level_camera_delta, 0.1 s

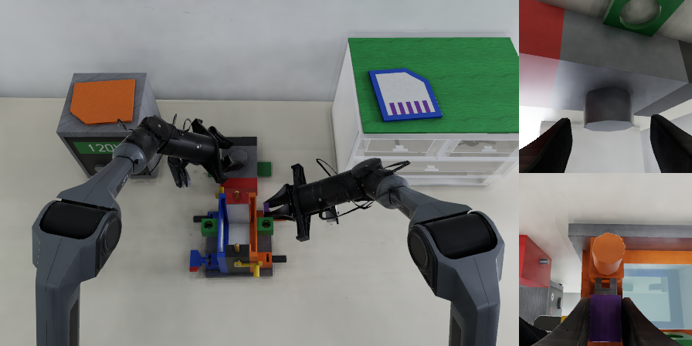R 27 797 378, -82 57 -2, 2 -1 -100, 20. L -61 792 512, 65 71 28, -39 0 92, 55. Camera 865, 0 86 51, 100 0 0

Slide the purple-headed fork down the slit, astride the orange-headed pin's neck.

R503504502500500500480 L500500500500500500501
